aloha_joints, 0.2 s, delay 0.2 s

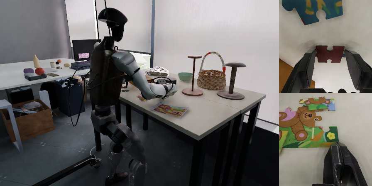R joints -35 -33 22 20 8 6 62, 306 -52 11, 19 82 -54, 98 -20 4, 0. L joints -80 87 -107 -26 11 20 -49, 224 267 13, 16 20 -97, -84 55 -3, 46. Camera -397 -835 400, 54 77 -33, 82 -58 0
[-1.393, 1.521, -1.874, -0.456, 0.185, 0.343, -0.850, 0.56, -0.602, -0.577, 0.381, 0.345, 0.137, 0.103, 1.074, 0.00]

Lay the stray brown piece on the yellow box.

[-1.389, 1.516, -1.877, -0.456, 0.182, 0.345, -0.851, 0.46, -0.602, -0.577, 0.381, 0.345, 0.137, 0.103, 1.074, 0.00]
